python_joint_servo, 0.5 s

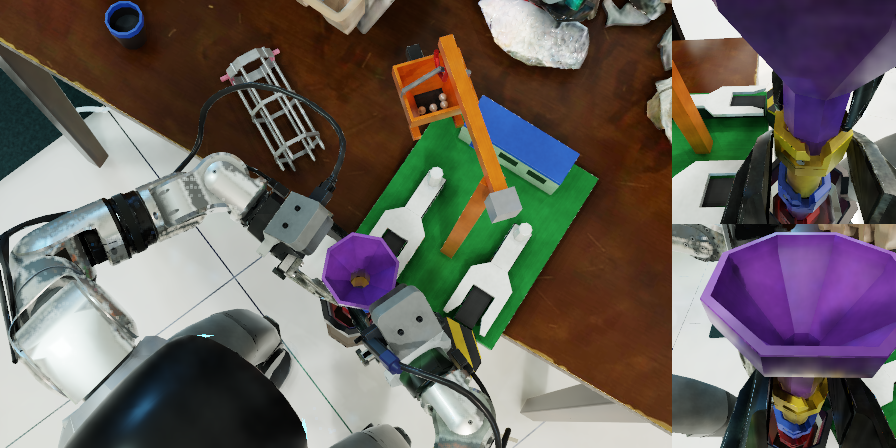R joints -8 -36 18 -34 22 30 44, 207 16 130, 24 93 -29, 97 -25 0, 28. L joints -10 36 -21 -2 -26 -7 -62, 208 22 100, 10 -98 -18, -99 -10 1, 40. Camera 82 -61 987, 18 16 -97, 66 -75 0
right.servo_j([-0.145, -0.620, 0.315, -0.600, 0.379, 0.529, 0.765])
right.gripper.move(0.028)
left.servo_j([-0.171, 0.635, -0.361, -0.028, -0.459, -0.115, -1.090])
left.gripper.move(0.040)

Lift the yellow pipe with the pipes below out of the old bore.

right.servo_j([-0.299, -0.650, 0.343, -0.396, 0.422, 0.412, 1.005])
right.gripper.move(0.000)
left.servo_j([-0.353, 0.599, -0.405, 0.208, -0.498, -0.193, -1.344])
left.gripper.move(0.000)
